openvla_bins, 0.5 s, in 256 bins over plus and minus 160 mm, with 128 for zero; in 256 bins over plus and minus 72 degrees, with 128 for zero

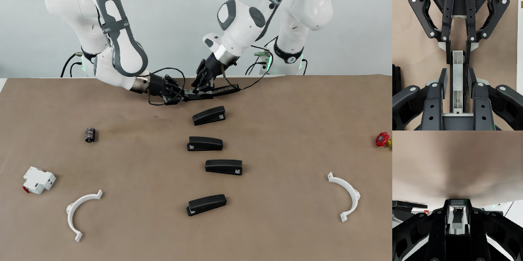R -42 -132 1167, 83 24 50, -11 -81 57, 29. L -2 -159 1135, -55 53 65, -12 -82 56, 31. Camera 891, 2 -58 -81

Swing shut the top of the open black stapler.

128 128 128 128 128 128 1 145 111 106 129 136 122 123
